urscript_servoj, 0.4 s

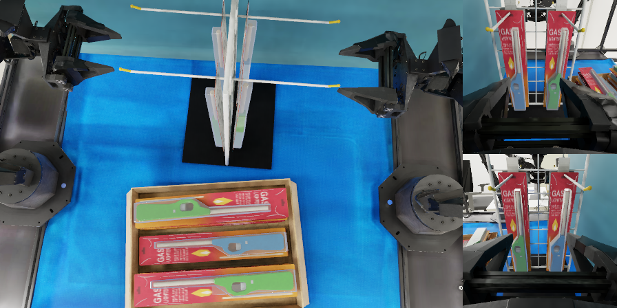R joints -75 -24 54 99 75 -121, 194 -208 310, 4 100 0, 100 -4 0, 70. L joints 81 -20 50 -93 83 119, 204 222 312, -3 -100 -2, -100 3 1, 62. Camera -141 -16 916, 27 1 -96, 6 -100 1
servoj([-1.3167, -0.4160, 0.9386, 1.7217, 1.3122, -2.1073]) # right
rq_move(2) # right
servoj([1.4074, -0.3546, 0.8754, -1.6190, 1.4489, 2.0783]) # left
rq_move(30) # left

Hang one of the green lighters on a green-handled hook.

servoj([1.2373, -0.4709, 0.7995, -1.3583, 1.2925, 1.7445]) # left
rq_move(73) # left
